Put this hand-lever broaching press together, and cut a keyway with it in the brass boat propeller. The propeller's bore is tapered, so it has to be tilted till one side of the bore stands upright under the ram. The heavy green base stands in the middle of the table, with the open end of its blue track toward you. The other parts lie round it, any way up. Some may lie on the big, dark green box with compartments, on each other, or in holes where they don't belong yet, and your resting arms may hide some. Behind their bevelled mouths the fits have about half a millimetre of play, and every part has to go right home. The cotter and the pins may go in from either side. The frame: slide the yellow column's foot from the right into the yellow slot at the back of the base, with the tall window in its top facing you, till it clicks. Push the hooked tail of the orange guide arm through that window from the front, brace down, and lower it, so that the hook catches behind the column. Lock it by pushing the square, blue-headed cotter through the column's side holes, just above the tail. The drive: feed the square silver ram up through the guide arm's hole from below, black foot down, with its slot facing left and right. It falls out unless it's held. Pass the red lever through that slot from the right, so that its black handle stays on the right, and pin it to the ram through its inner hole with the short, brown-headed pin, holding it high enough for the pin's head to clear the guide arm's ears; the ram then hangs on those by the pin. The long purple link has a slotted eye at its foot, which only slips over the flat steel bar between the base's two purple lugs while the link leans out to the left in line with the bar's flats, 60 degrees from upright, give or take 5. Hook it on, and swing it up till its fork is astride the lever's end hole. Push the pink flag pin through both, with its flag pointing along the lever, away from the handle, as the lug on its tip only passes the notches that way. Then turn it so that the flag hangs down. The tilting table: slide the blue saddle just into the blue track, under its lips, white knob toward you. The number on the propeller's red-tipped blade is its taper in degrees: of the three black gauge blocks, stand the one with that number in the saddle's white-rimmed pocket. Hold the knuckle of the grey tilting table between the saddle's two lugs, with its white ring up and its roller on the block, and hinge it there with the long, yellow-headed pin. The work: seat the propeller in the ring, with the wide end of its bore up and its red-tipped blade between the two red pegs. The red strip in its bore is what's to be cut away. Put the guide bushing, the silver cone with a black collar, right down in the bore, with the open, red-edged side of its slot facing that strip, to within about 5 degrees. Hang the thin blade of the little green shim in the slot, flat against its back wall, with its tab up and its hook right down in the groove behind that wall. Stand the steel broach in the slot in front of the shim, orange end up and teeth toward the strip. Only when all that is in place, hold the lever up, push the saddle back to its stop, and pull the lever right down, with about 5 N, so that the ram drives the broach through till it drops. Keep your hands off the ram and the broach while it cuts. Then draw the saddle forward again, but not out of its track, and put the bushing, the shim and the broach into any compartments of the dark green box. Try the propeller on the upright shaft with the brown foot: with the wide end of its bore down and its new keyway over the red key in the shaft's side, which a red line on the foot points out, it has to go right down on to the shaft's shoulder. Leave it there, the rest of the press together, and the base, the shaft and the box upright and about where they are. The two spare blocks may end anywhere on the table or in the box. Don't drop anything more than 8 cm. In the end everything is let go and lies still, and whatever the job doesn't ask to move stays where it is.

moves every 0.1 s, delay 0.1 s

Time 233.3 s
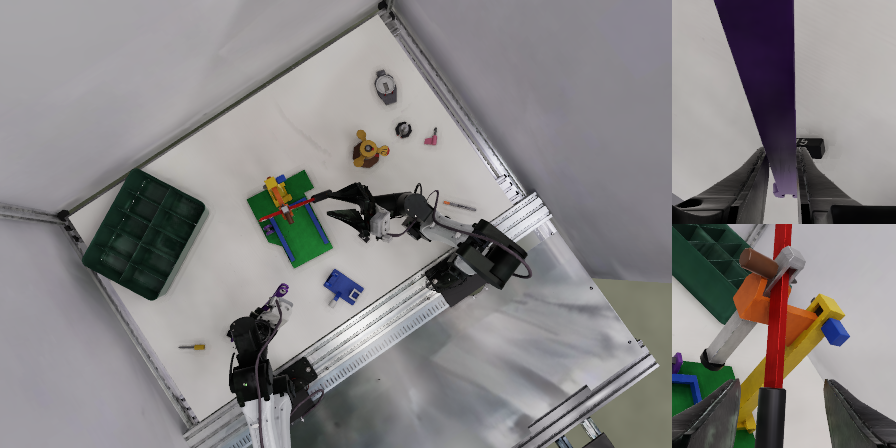C585 R495798283403484483495443582049 L446825210494586551583533456014

L497465523523481484490
L497464522524482485490
L496462522525482485490
L495461523525483485490
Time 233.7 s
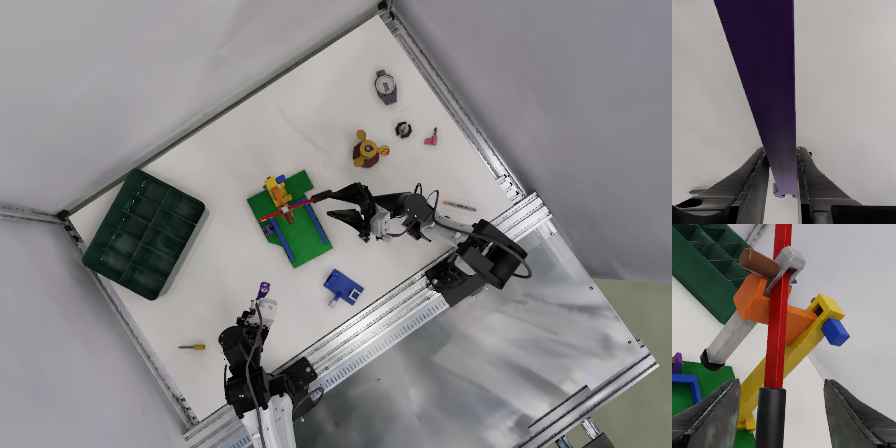C585 R495798283403484483495443582049 L444820211491579561594527478014

L493472527522483483490
L492482531520484482490
L490487539520484482490
L488489546521485482490
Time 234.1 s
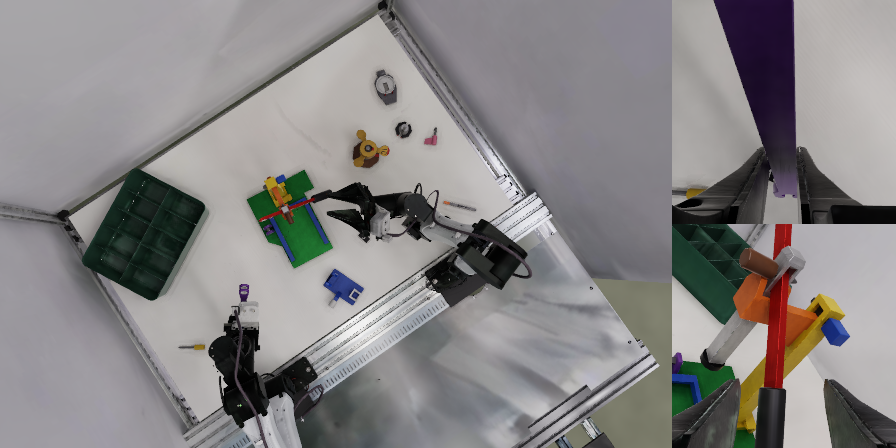C585 R495798283403484483495443582049 L442815215488570570599516501014

L484494553521485481490
L481495557522484482490
L485490547520489487490
L485490547521489487490
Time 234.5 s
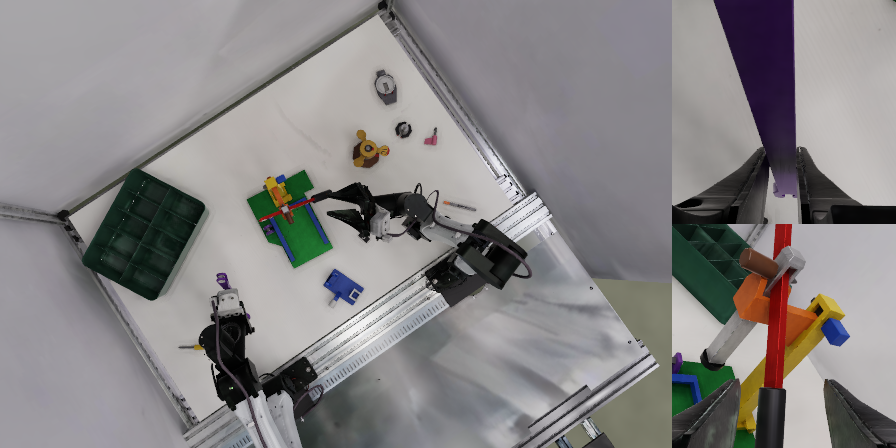C585 R495798283403484483495443582049 L438818225487566574598499519014

L483486549523489487490
L480492553524488485490
L479496553524487483490
L480494550526487483490
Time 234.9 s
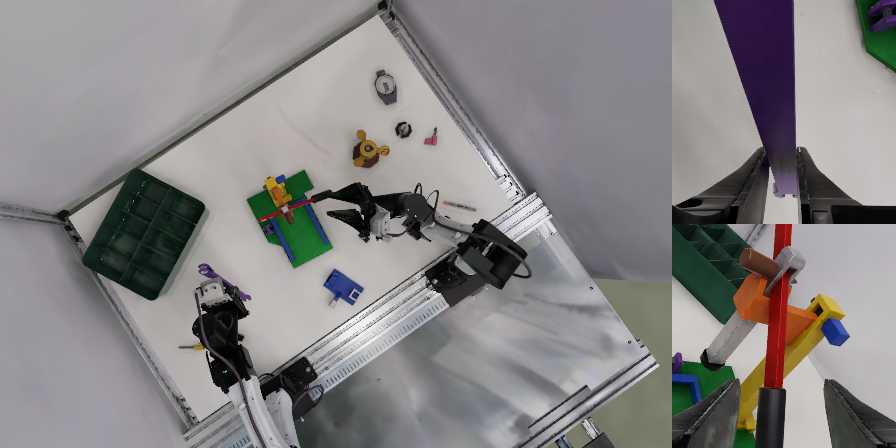C585 R495798283403484483495443582049 L433821236485560579594484531014

L479489549528487483490
L480487546529488483490
L481487543529489483490
L483486539529490483490
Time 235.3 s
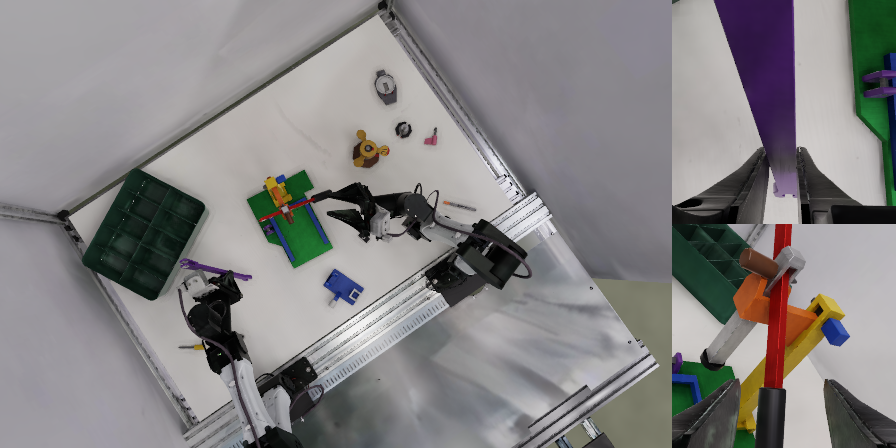C585 R495798283403484483496443582049 L428826246481551584583463541014

L484485536529491483490
L486483532529492483490
L487481528529493483490
L489480523530494483490
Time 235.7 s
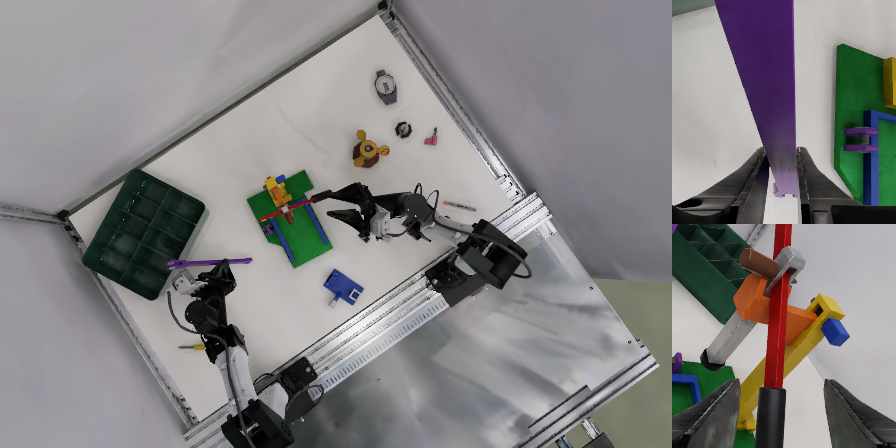C585 R495798283403484483496443582049 L423830253478541588568441544014

L491479520530494483490
L494479516529495484490
L498477513528496485490
L503476514525498490490
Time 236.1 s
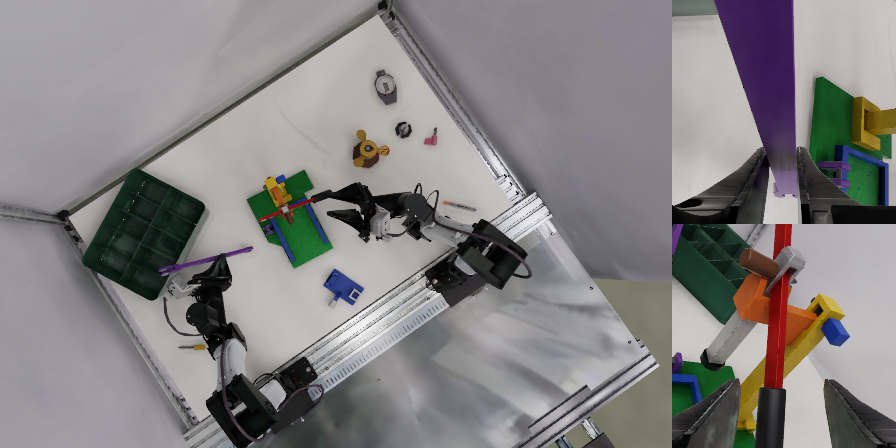C585 R495798283403484483496443582049 L420833256476531592550423539014

L507476514522499495490
L510477515518500498490
L508477512515501501490
L507480511512501503490
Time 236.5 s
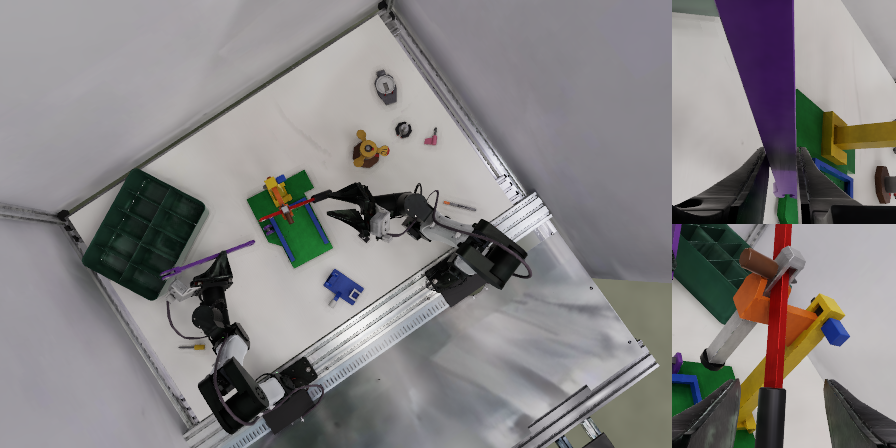C585 R495798283403484483496443582049 L421832258475522594540414531014

L505484509510500504490
L506489509508500504490
L508492509507500503490
L507492509507500504490
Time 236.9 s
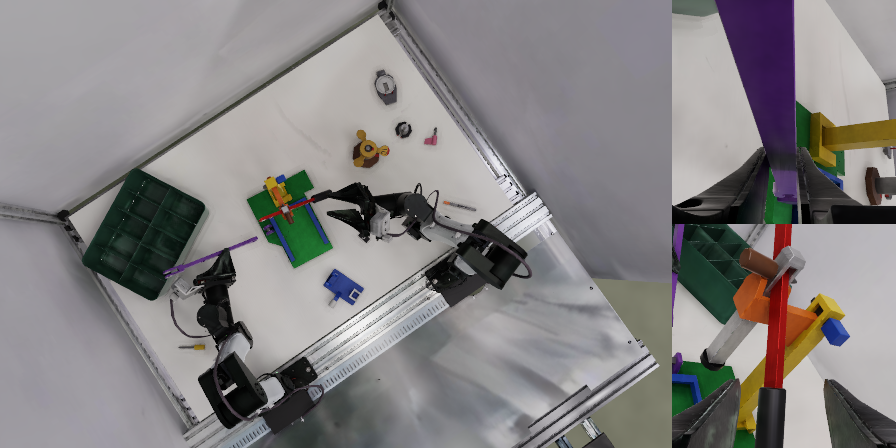C585 R495798283403484483496443582049 L423832259475519595541413528014

L505490507507500504490
L502488506507500504490
L501486505507500503490
L501486505507501503490
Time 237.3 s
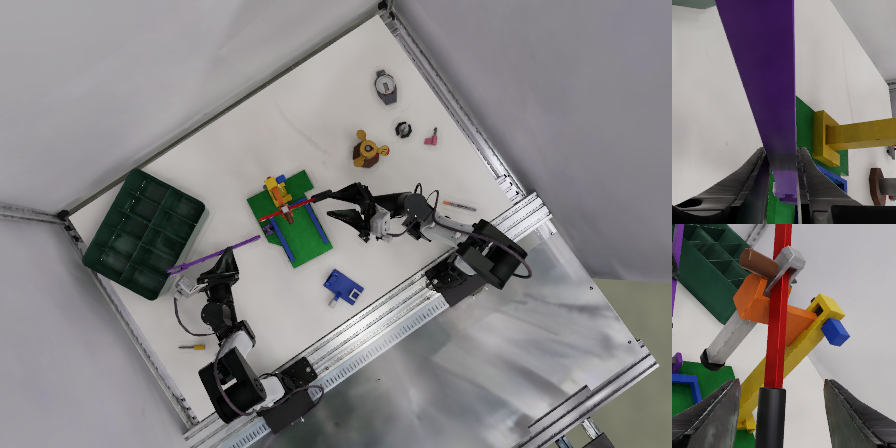C585 R495798283403484483496443582049 L424833260474519595541413529014

L502486505507501503490
L502487505507501503490
L502487504506501503490
L501489503505501502490
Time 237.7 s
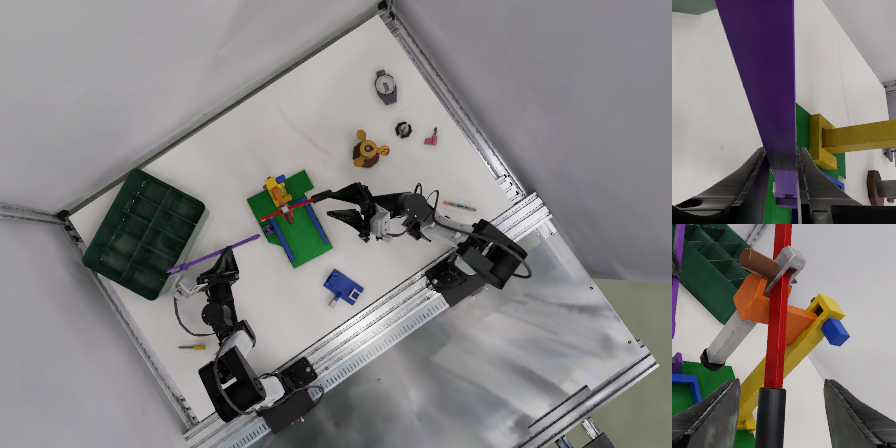C585 R495798283403484483496443582049 L424832261474517595542413527014

L500491502504501502490
L500494501
L500497500
hold
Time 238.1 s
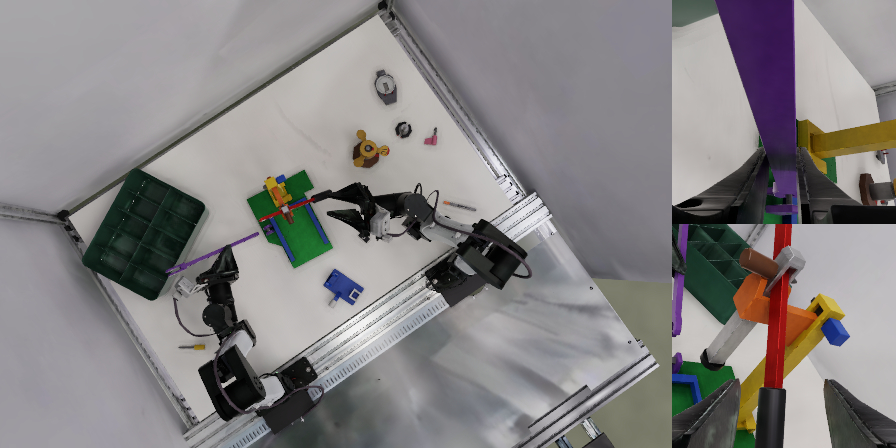C585 R495798283403484483496443582049 L424829261474512596544413523014

L500502500
L500503500
L500503499
L500502500
hold
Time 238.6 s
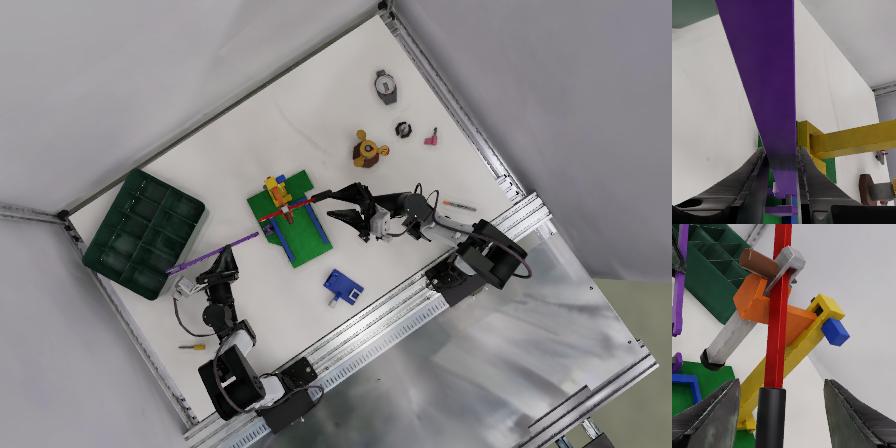C585 R495798283403484483496443582049 L424829261474512596544413523014

hold
L503502501
L505504502
L505504502
L506505502
L506503502
L505502502500498500490
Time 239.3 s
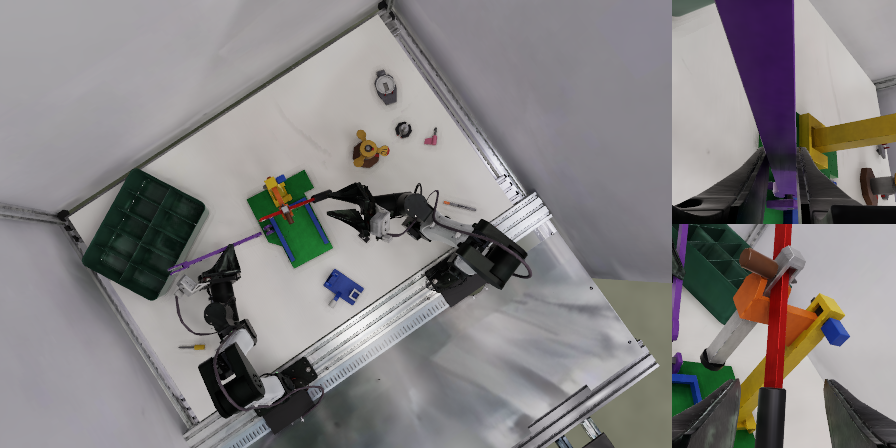C585 R495798283403484483496443582049 L426831262476513596544413523014

L505502502
L504502502500497501490
L503502502501497501490
L501501501501497501490
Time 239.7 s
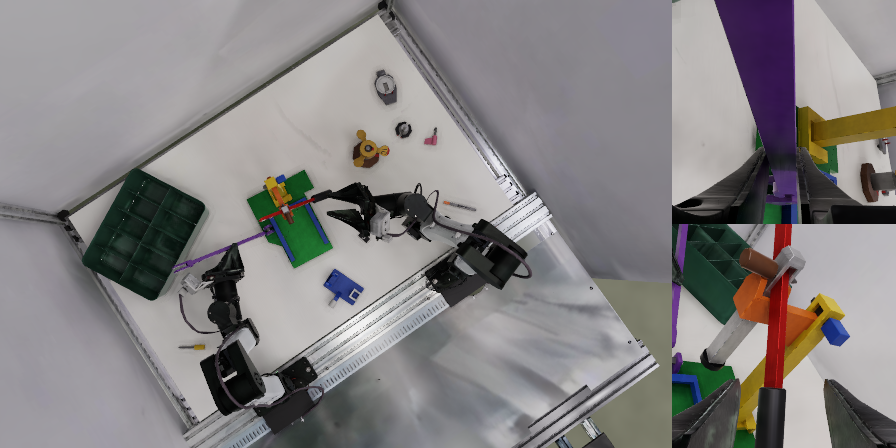C585 R495798283403484483496443582049 L428832262476514596544413523014

L499499500501497501490
L497497500
L498497500
L498497500
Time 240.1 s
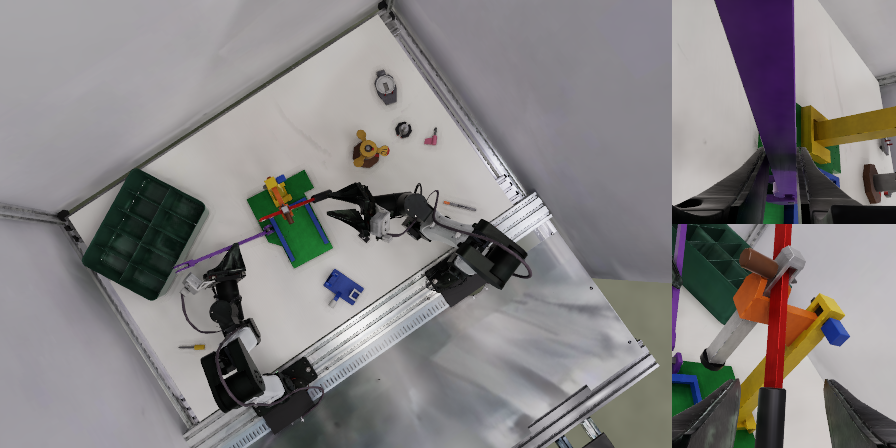C585 R495798283403484483496443582049 L429833262475514596543413524014

L499497500
L499497500
L499497500
L500498500
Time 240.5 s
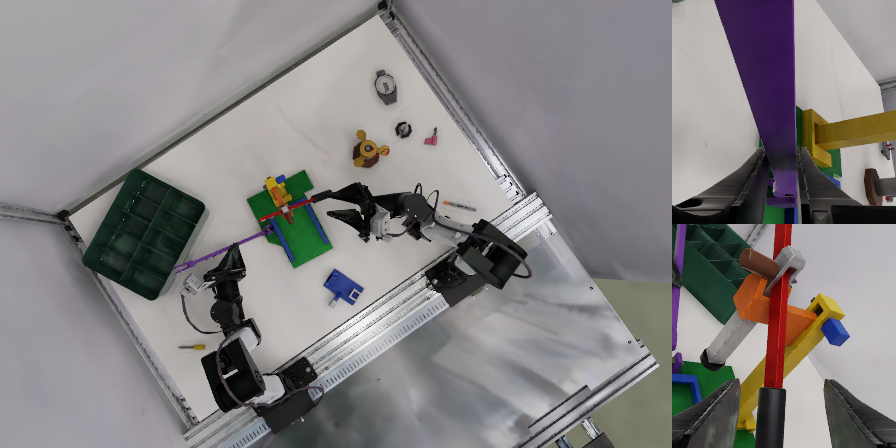C585 R495798283403484483496443582049 L428833262474514595543413525014

L500498500
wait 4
L502499502
L504500503
L506501505
L506503505
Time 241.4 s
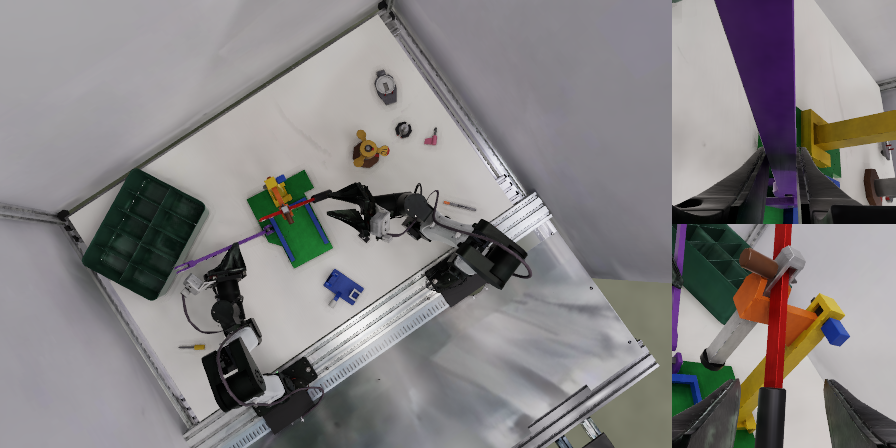C585 R495798283403484483496443582049 L429832263474513596544413524014

L504504504
L505506505
L505508506
L505508506500499499490
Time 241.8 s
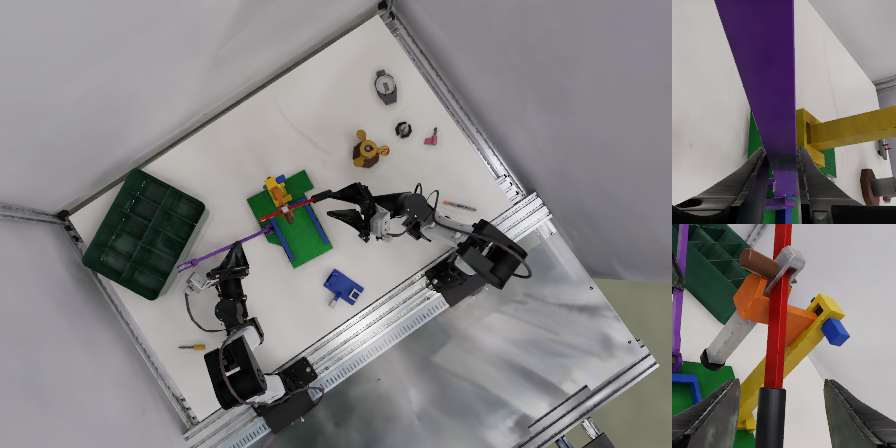C585 R495798283403484483496443582049 L431832264473512596545414523014

L500500500500500500490
hold
hold
hold
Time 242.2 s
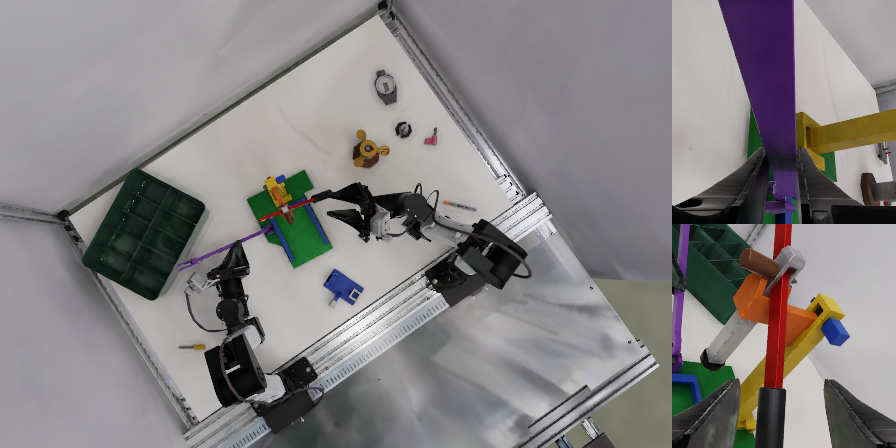C585 R495798283403484483496443582049 L431832264472511595545414523014

L500500499
L499500499
L496499497
L494500496
L495501497
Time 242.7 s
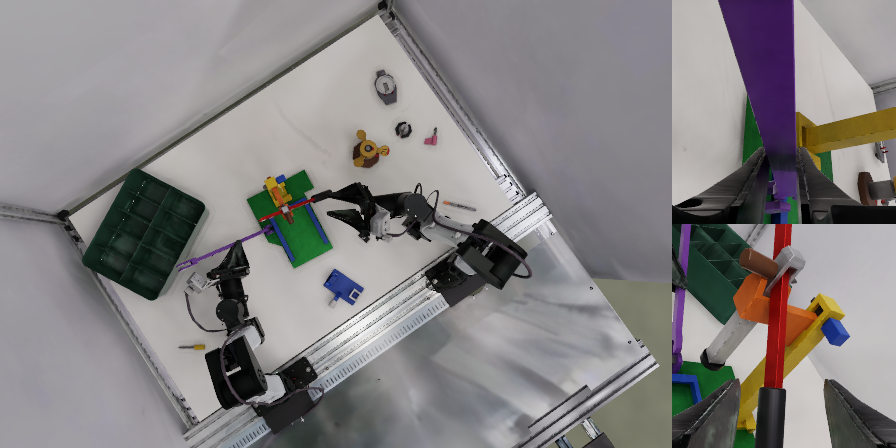C585 R495798283403484483496443582049 L431830264473510596545414522014

L495502497
L496503498
L497503498
L497503498
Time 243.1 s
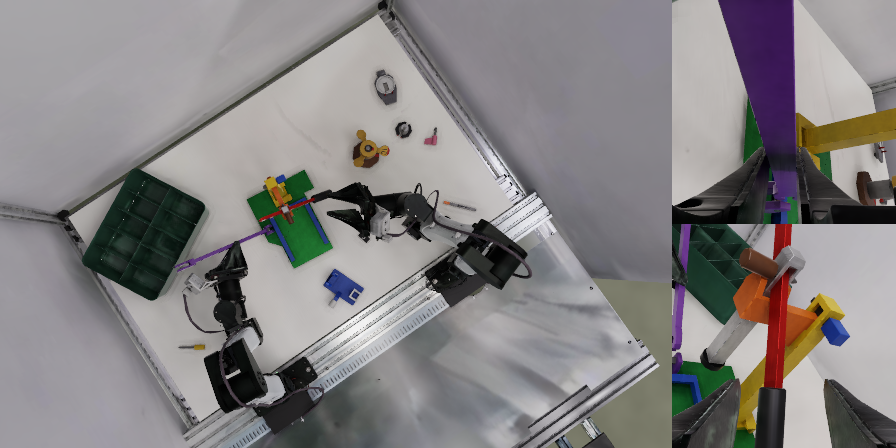C585 R495798283403484483496443582049 L430830264473510596545413522014

L497502499
L498502499
L498503499
L497502499
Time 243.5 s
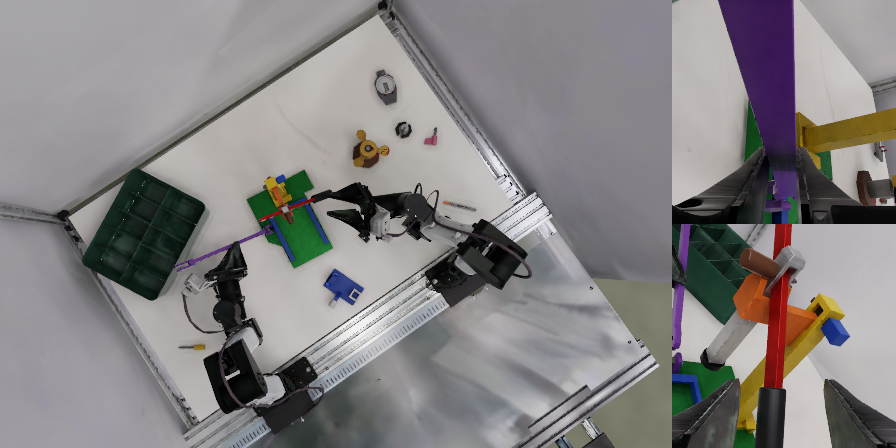C585 R495798283403484483496443582049 L430830263473511596545413522014

L498502500
L498502500
hold
hold
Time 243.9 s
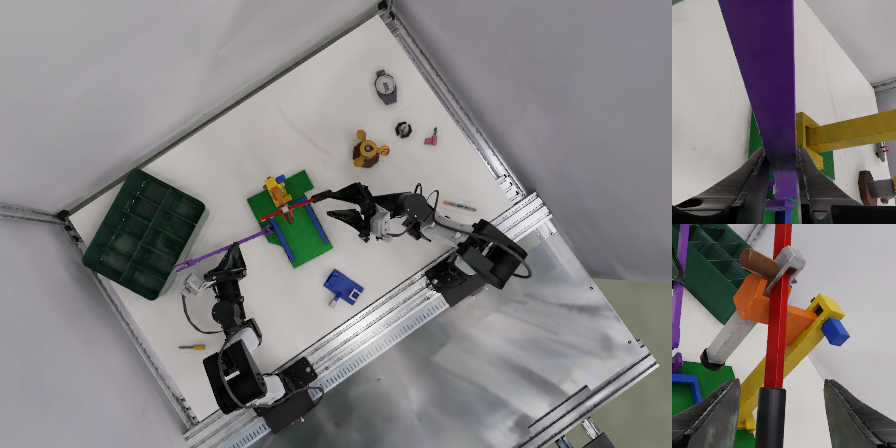C585 R495798283403484483496443582049 L429830263473512596544413523014

L501503498499499500490
L502506496
L502506496
L500506494498499500490
L496505493
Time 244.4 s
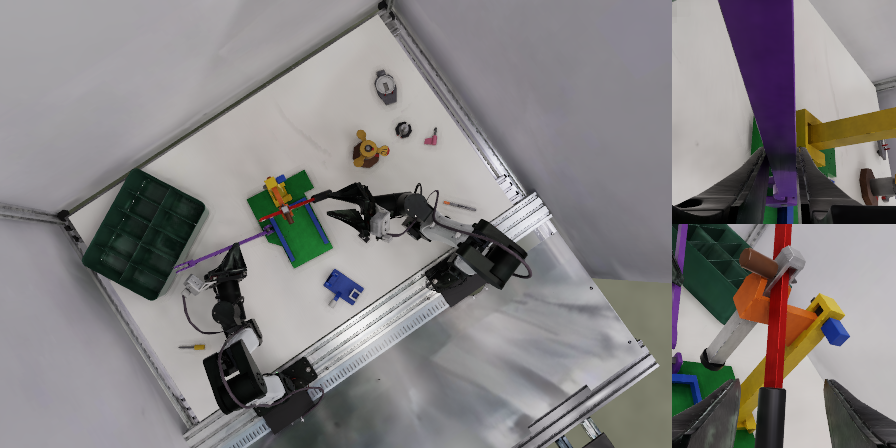C585 R495798283403484483496443582049 L429831262474513596544413524014

L496504494
L493501495499498500490
L493497498
L495497499
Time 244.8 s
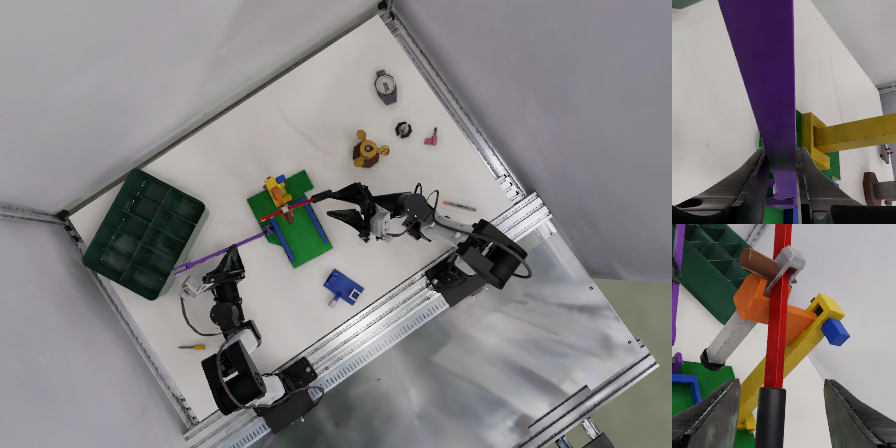C585 R495798283403484483496443582049 L428832261472513595543413525014

L497497500
L499498501
hold
L500499502
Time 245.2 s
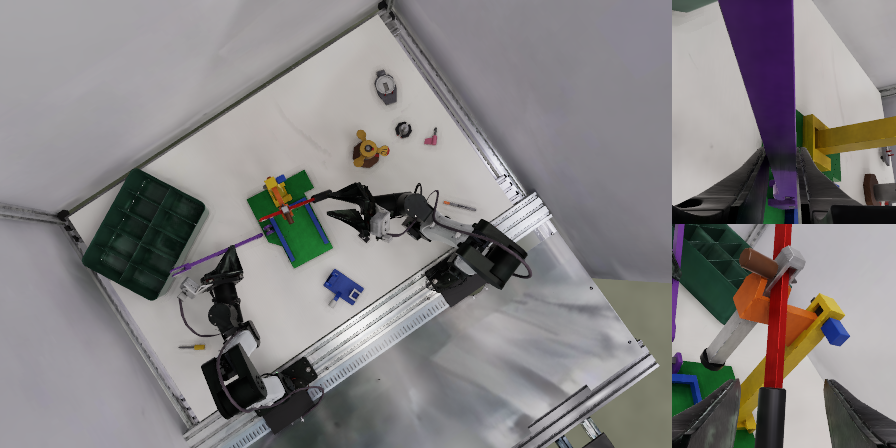C585 R495798283403484483496443582049 L427831261472514595542413526014

L500498502
L499498502
L499498502
L499498502
L500498502
hold
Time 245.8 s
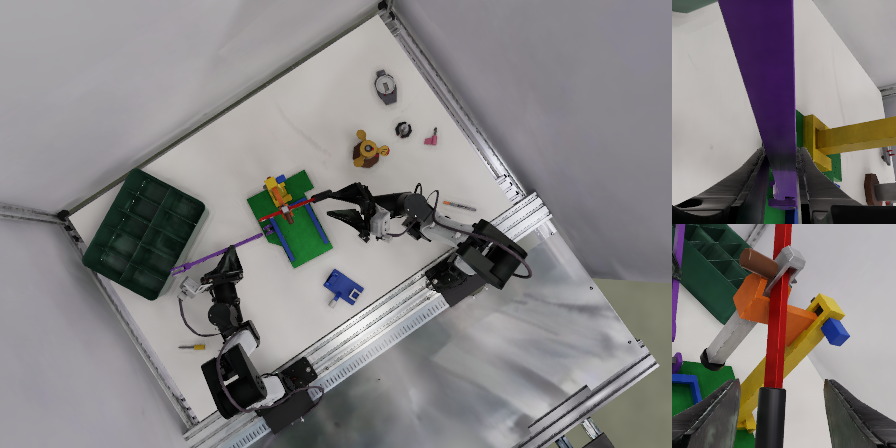C585 R495798283403484483496443582049 L426831261472514595543413526014

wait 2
L500501501501499500490
L501502502
L503503503
L505504504
L506504504502499499490
L505503503502499500490
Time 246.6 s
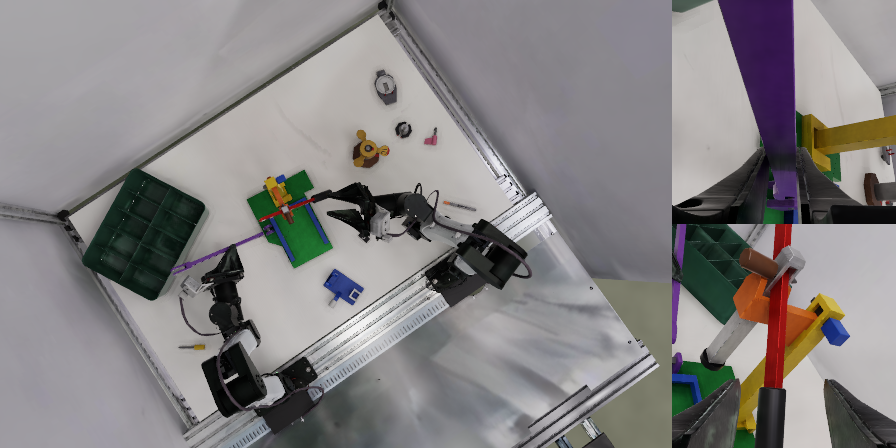C585 R495798283403484483496443582049 L428831262472514595544414525014

L502502501
hold
hold
L501502500
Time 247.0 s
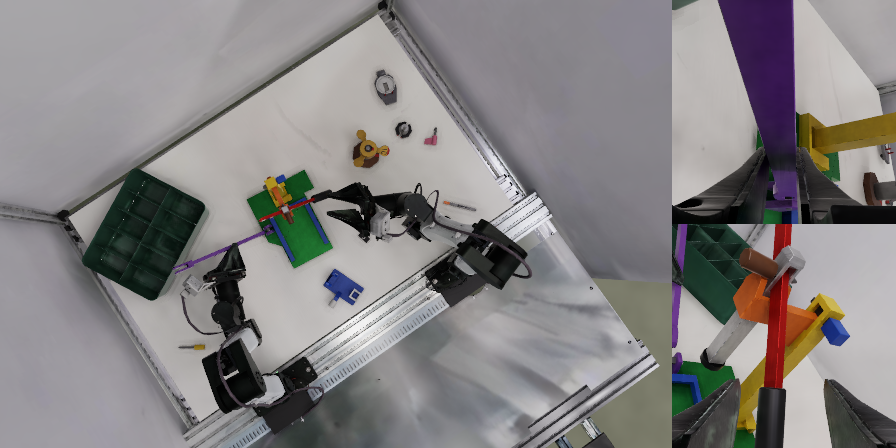C585 R495798283403484483496443582049 L428831262472512595544414524014

L501503500
L501504499
L501503499
L500502498
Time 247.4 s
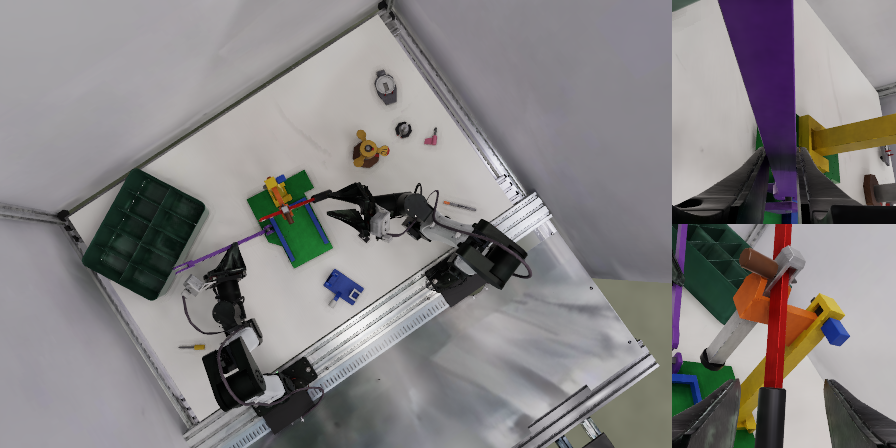C585 R495798283403484483496443582049 L428832263471512595544414524014

L501501498
L502502498
L502503498
L501503498
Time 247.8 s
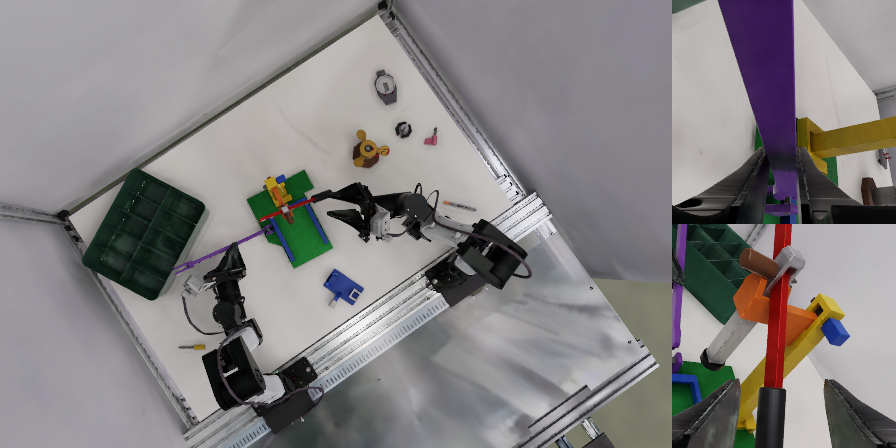C585 R495798283403484483496443582049 L428831263471511595544413524014

L501502499
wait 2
L500500501
L500499501
L501500502
L503502503
L505504505
L506505505
